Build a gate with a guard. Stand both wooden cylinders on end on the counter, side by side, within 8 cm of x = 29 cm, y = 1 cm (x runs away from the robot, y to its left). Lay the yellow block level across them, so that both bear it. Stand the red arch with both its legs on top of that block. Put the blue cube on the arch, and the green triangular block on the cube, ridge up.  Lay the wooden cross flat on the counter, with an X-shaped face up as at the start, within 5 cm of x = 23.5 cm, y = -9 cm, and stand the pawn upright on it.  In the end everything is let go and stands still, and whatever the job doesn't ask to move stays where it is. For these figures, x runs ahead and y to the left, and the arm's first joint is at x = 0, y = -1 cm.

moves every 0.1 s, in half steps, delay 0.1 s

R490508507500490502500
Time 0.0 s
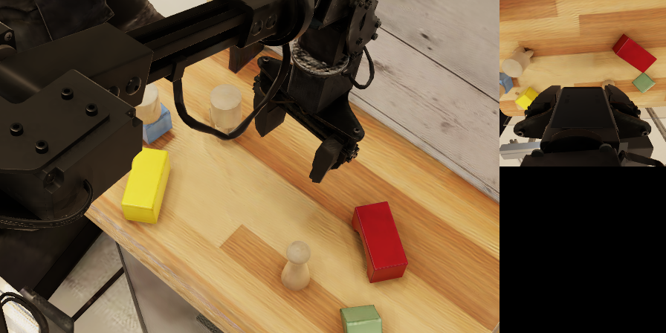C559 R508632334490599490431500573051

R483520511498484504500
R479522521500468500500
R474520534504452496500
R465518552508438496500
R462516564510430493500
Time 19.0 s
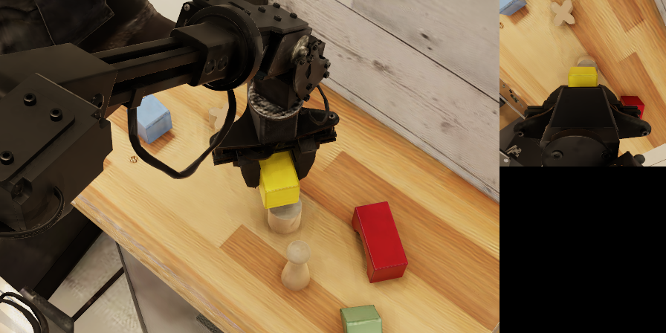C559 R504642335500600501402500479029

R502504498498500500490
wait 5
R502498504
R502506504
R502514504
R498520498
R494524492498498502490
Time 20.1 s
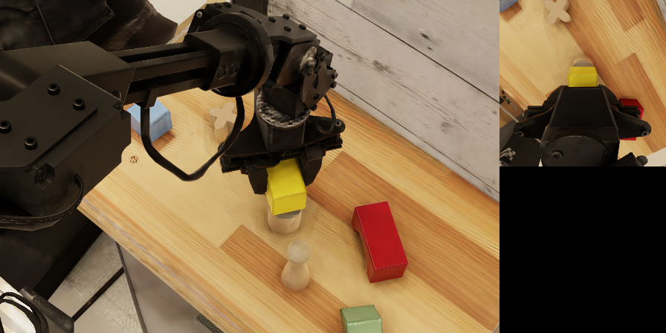C559 R505645335500600501402500478029

R494518492
R496516492
R498506496498500502523
R500500500500500500523
R500500500500500500516
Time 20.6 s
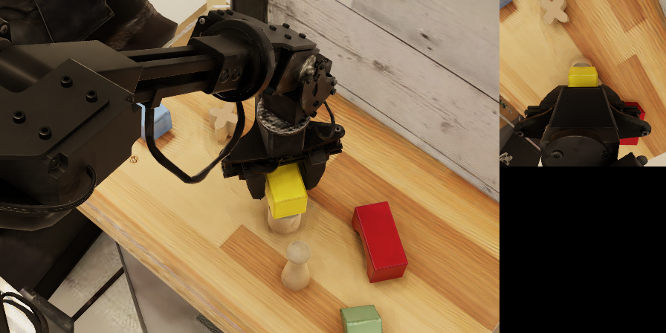C559 R505646335501600501402501478042

hold
hold
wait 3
R504482502
R508464504502502500500
R514444497502500498500
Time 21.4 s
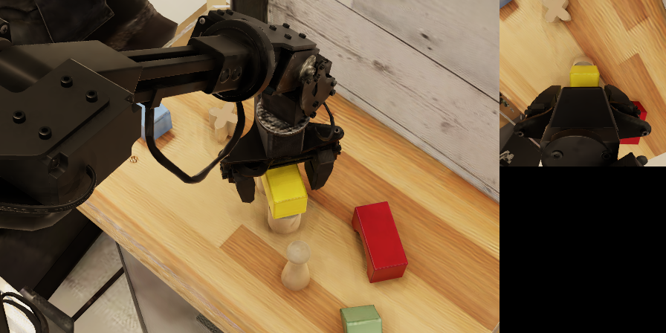C559 R505646334499600499402499478050

R524428493502498494500
R553446477504502496500
R574474462502506498500
R587506449500510498500
R591524449502508496500
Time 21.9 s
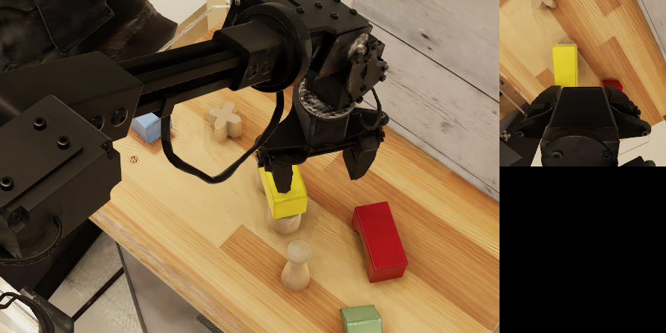C559 R514636330500600501402500479050

R568542460502510500500
R547548473502510502500
R517544483500506504500
R501538486
R498518494
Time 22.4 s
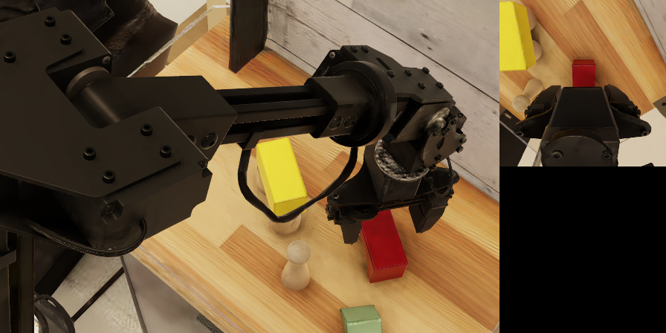C559 R526645323501600501402501483050

R498504500498500502500
hold
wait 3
R498514498
R496526498
R498534498
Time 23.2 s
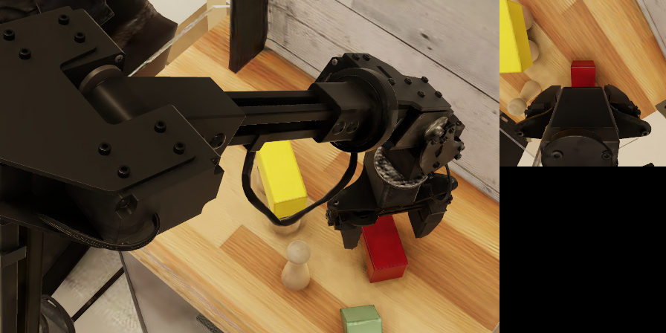C559 R526647323501600500402501483050

R496538500
R496532498
R494526496
R500510500502500502469
R500498502502500502469
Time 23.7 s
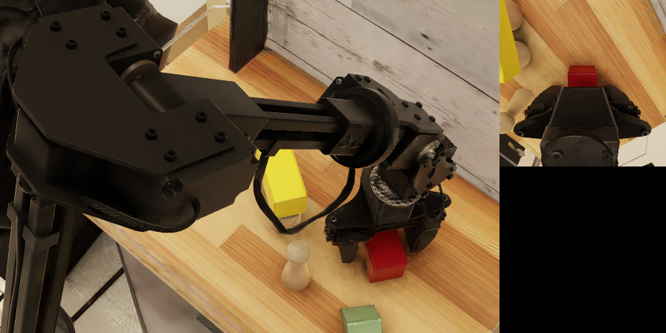C559 R526654323500600500401500483045

R500496502500500500481
R502496502500500498491
R502498502502500498491
R502498502502500500491
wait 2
R498478506500496498490
R499460512500490496490
R488434533500494496490
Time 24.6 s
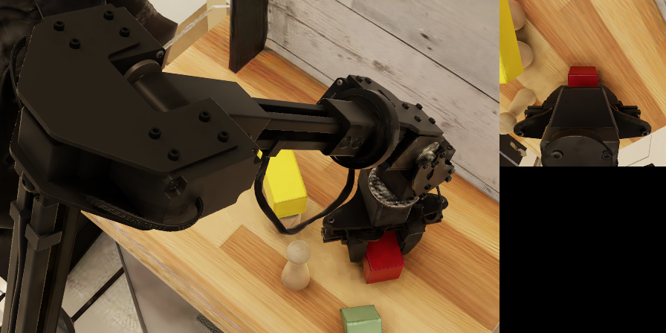C559 R525653322498600499402498483030

R481410553504500494490
R450408567506496494490
R426418570504490494490
R414444545502488494490
R417466519502490496490
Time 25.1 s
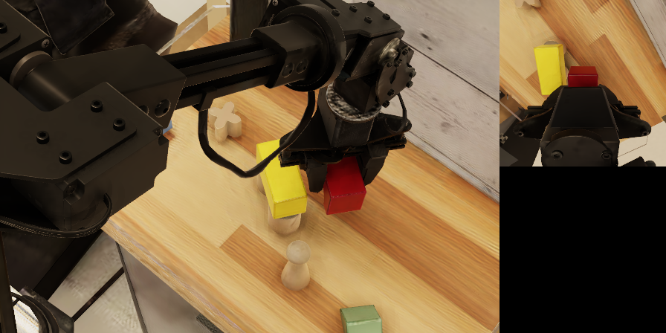C559 R515637333497600499402497481030

R444494505502494496490
R470518504
R490512503
R500496500
R502494500
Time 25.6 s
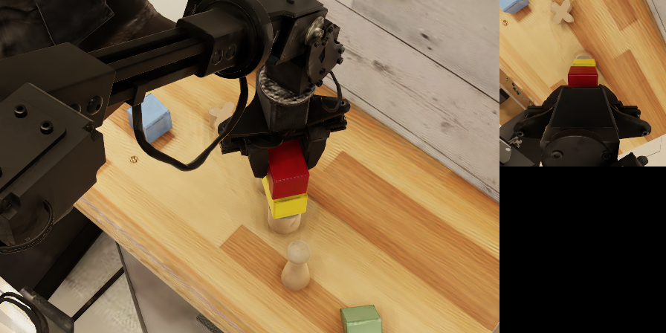C559 R505637335498600500402498478030

R502494502
R502496500
R502496500
R502496500
R502496502
R502496502
R502496500
R502496500
R502496502
R502496502
R502496500
R502496500
R502506500
R502516498
R502516498
R502512498
R500510498
R500508498
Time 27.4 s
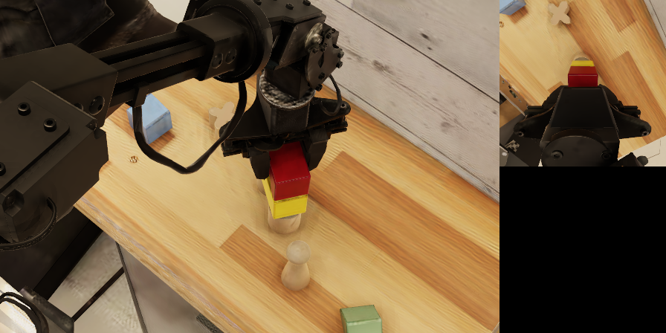C559 R505639335500600501402500478030

R500502500500500498522
R500498500500498498522
R502498500500498498516
hold
hold
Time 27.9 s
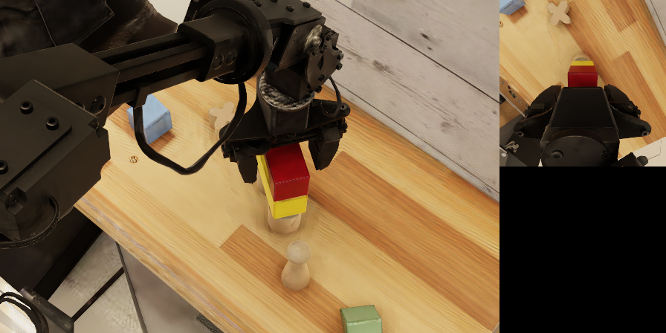C559 R505639335500600501402500478050

hold
hold
hold
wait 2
R506478500502502500500
R512458497502504500500
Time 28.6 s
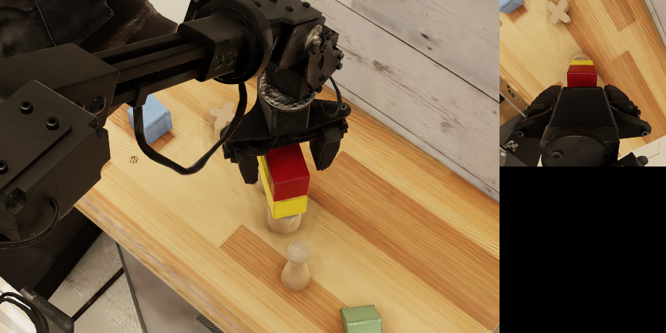C559 R506639335500600501403500478050

R499438510502498500500
R484422531504490498500
R465454554504478498500
R448494573500468500500
R426528578500460500500
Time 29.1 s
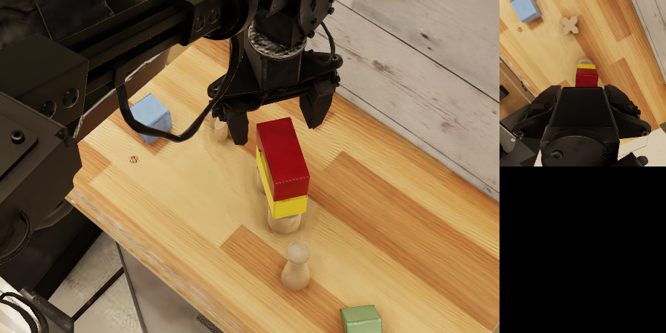C559 R502628340500600501405500470050

R415550581502454500500
R405564558498456502500
R402568536494460502500
R415558521496468502500
R428552510496474500500
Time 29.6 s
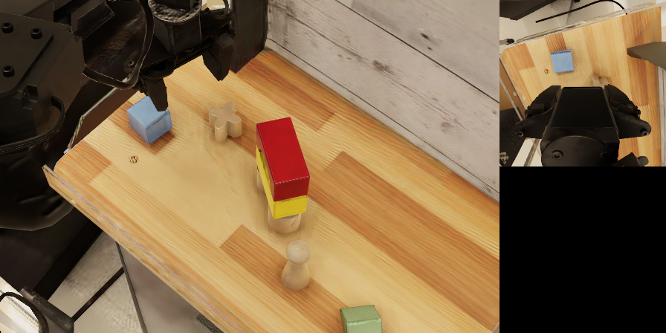C559 R483639355500600501418501443050

R454538505498482500500
R472530502498488500500
R490516501
R498504500498500500500
hold
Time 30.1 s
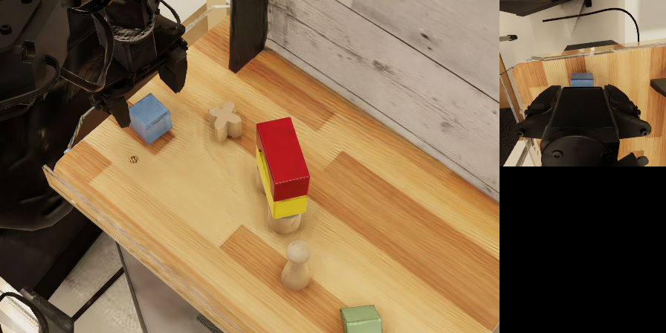C559 R475646357500600501424500435050

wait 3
R498512500500500502500
R494526496500500504500
R496536496
R498542494
R498536494
R498530494
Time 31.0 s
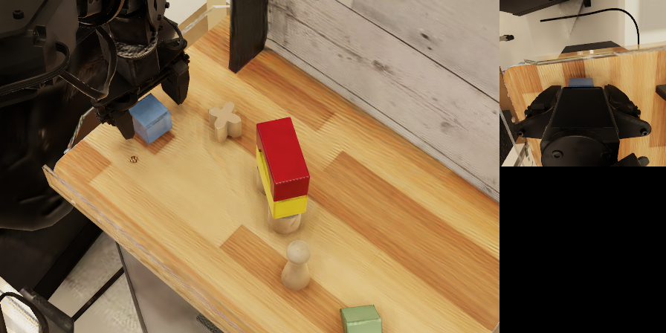C559 R475652357500600501425501434050

R498512496498500502469
R498500500498500500469
R498498500500502500481
R500498502502502502491
R498500500500500502491
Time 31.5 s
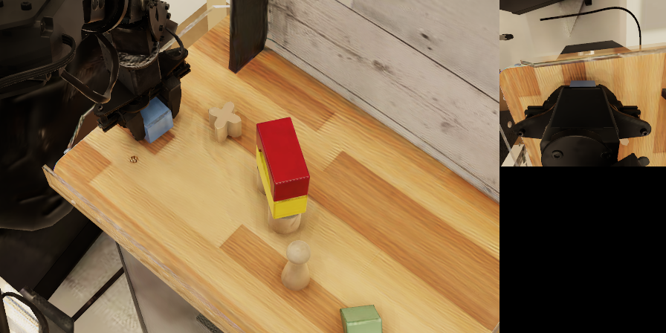C559 R475654357500600501425501434029

R498498502500500500491
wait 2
R504480502502502502490
R512458505
R518432499502506500490
R520408499506508500490
R543398481508522500490
R566400464508536500490
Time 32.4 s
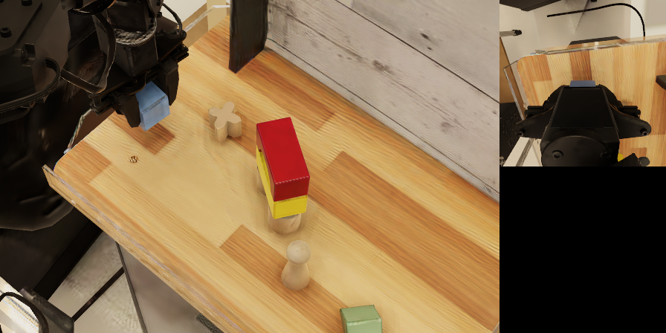C559 R476643354499600497424497435029

R583416447504542500490
R590434437502546500490
R595446438504546498490
R595450446508544496490
R579482451504538500490
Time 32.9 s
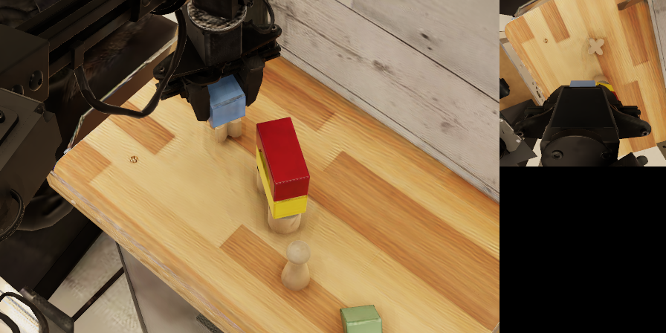C559 R493628343498600499409498458029

R562512456500532502490
R536524472500522502490
R519526485502514500490
R506514494500504500490
R500502498
